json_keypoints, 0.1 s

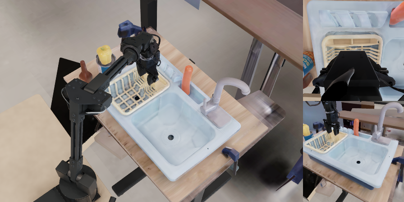R 346 126 83, 1 0 -100, -1 -100 0, 35. Camera -91 -423 943, 37 44 -82, 77 -64 0
{"arm": {"points": [344.6, 126.0, 203.1, 346.5, 154.1, 83.2, 346.0, 98.8, 83.0]}}

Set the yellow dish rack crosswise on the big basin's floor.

{"arm": {"points": [344.9, 123.7, 179.0, 347.0, 152.1, 59.2, 346.6, 96.8, 58.9]}}
